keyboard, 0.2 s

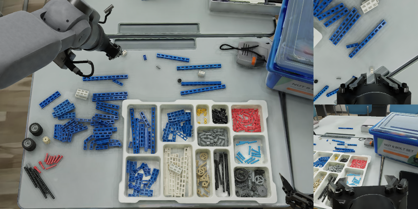R 318 859 193, -23 56 79, 96 2 26, 88. L -106 943 543, 27 91 30, -74 0 67, 17. Camera 997, 0 93 38, 100 0 0

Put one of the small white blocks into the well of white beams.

L> f4 w3 x1
